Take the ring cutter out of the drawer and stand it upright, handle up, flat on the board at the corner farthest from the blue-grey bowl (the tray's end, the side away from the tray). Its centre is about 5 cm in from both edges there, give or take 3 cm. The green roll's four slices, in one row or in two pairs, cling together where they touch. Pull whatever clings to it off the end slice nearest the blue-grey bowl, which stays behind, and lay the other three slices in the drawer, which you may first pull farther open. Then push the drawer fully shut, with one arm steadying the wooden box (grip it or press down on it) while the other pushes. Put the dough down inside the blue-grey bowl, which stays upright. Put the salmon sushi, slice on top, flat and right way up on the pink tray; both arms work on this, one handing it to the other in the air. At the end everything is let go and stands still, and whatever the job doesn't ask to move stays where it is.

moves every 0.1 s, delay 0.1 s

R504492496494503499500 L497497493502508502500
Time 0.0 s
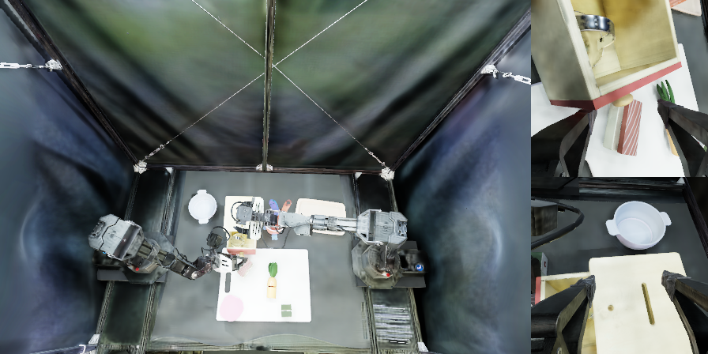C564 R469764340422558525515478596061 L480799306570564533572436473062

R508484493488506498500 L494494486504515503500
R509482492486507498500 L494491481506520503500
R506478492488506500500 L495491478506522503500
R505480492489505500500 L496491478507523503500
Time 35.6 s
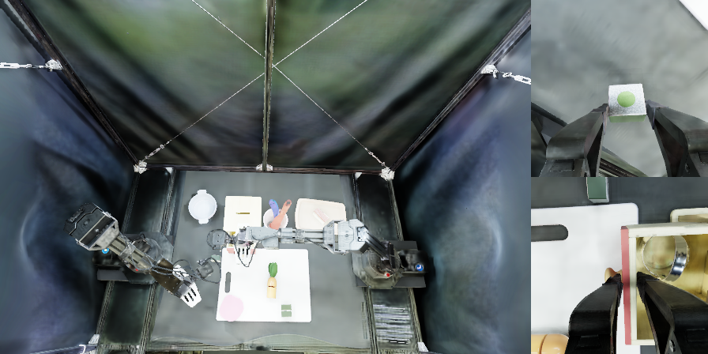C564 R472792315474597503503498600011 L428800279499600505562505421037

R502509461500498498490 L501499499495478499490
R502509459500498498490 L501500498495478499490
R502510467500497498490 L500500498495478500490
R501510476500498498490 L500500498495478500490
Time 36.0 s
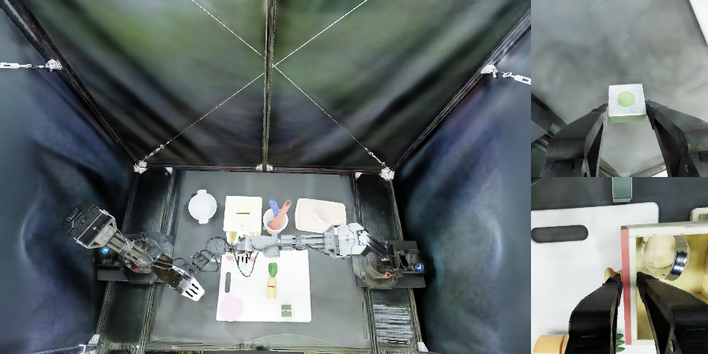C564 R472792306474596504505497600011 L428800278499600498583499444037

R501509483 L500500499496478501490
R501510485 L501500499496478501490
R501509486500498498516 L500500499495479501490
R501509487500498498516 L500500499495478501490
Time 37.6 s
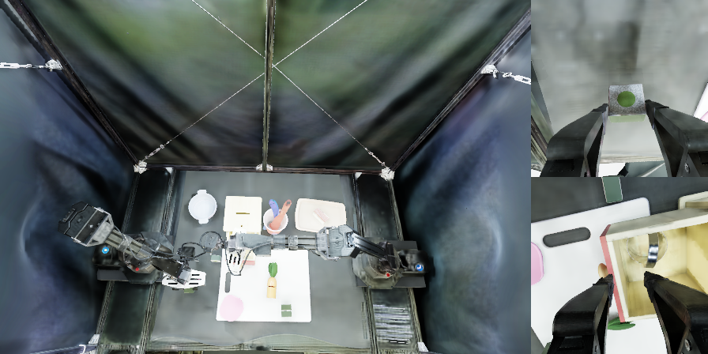C564 R471784308485599505519498598026 L428801276499599487600500498037

R498495521501506498500
R499495519501506498500
R499495519501505499500
R499500517500504501500
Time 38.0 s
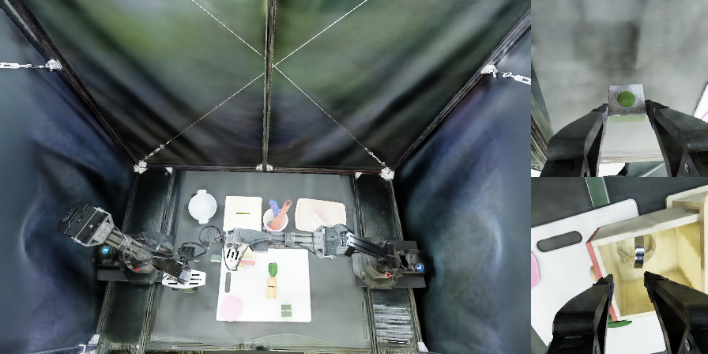C564 R470782312488599506524497597026 L428801276499599487600500498037

R499504516501504502500
R499505514501504502500
R501500511501503501500
R502497511
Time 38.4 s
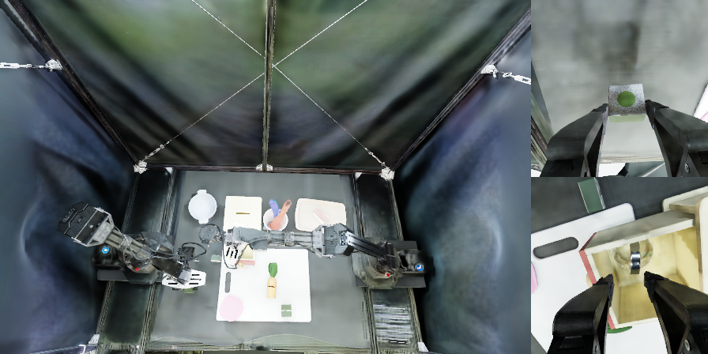C564 R470784314487599506527498596026 L428801276499599487600500498037

R502495511
R502495511
R501495511
R501494510
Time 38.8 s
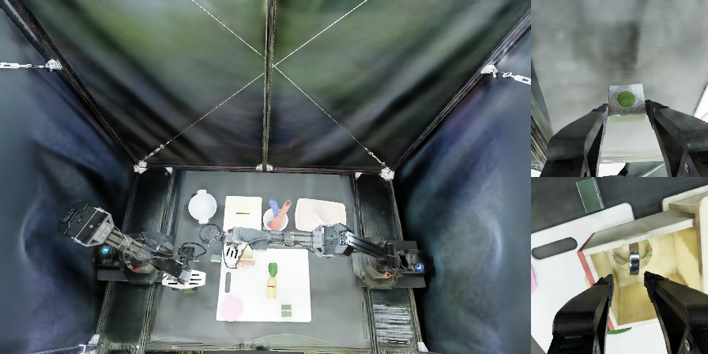C564 R470785314488599506527497596026 L428801275499599487600500498037

R501494507
R500495504
R499497500
R500498499
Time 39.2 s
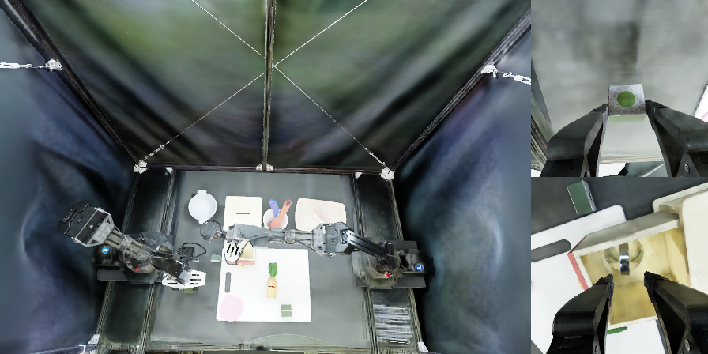C564 R470784317487599507529497596026 L428801275499599487600500498037

R500498499
R500498499
hold
hold
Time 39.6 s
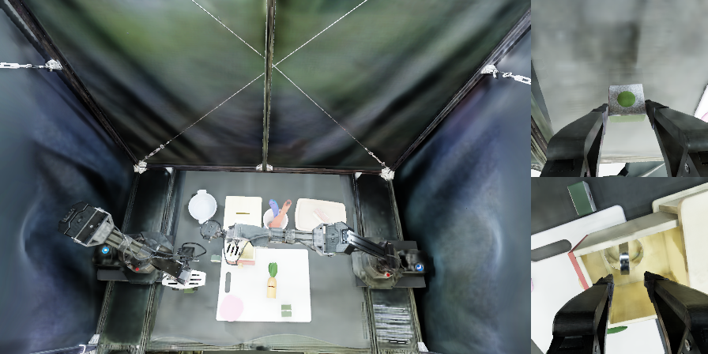C564 R470783317487599507529497596026 L428801275499599487600500498037

hold
R498504499499499500500
R496506499500498501500
R495507500
R495509500
R498519500
R500531500500498498500
